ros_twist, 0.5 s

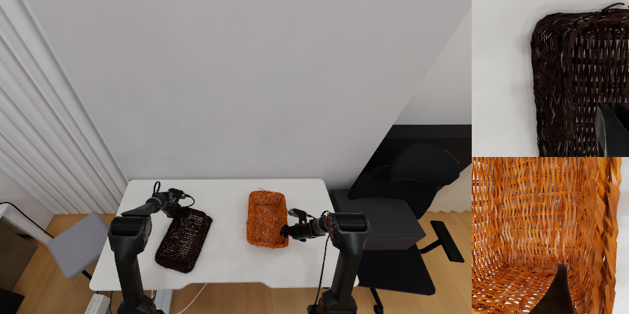R 327 -250 90, 27 31 -91, -9 -93 -35, 62. L 407 268 137, 19 -7 -98, -34 -94 0, 7. Camera -116 17 1105, 68 -2 -73, -2 -100 1

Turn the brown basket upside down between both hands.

right_twist: {linear: {x: 0.008, y: 0.008, z: -0.020}, angular: {x: -0.01, y: 0.01, z: -0.01}}
right_gripper: {position: 0.001}
left_twist: {linear: {x: 0.000, y: 0.000, z: 0.000}, angular: {x: 0.00, y: 0.00, z: 0.00}}
left_gripper: {position: 0.006}
